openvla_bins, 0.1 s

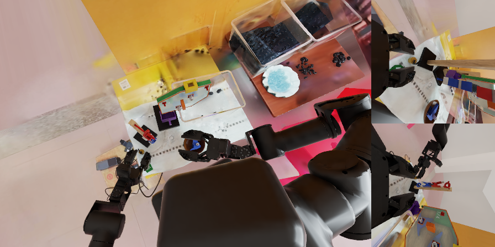R -16 83 733, -94 -12 31, 19 -95 23, 49. L -219 143 874, 16 -62 77, 98 20 -5, 42. Camera 900, 1 -27 -96

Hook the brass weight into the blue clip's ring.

128 128 128 128 128 128 149 128 128 128 128 128 128 0
